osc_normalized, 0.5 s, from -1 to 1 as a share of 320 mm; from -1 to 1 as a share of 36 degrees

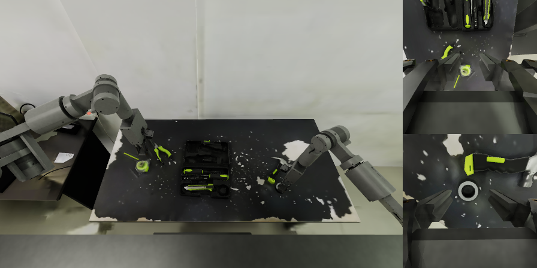R 451 -383 53, 0 0 -100, 77 -64 0, 67. L 530 219 229, -1 -14 -99, -100 7 0, 36. Base. Camera 107 0 919, 59 0 -81, 0 -100 0

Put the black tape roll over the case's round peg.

[-0.006, 0.013, -0.034, 0.002, -0.003, -0.055, -0.87, 0.000, 0.000, 0.000, 0.000, 0.000, 0.000, -0.01, 0.000, 0.000, 0.000]
